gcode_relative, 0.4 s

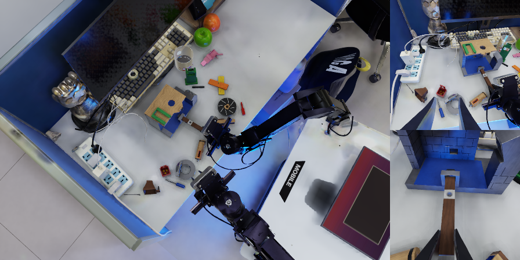R 421 7 37, 88 -2 -48, -1 -100 2, 15. L 336 208 291, 86 -26 -45, -29 -96 0, 26. Camera 269 337 1332, 14 -23 -96, -86 -50 0

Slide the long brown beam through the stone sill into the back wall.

T1 G91 G1 X11.6 Y-0.7 Z0.0 A0.0 B0.0 C0.0 S0.0
T2 G91 G1 X0.0 Y0.0 Z0.0 A0.0 B0.0 C0.0 S26.6
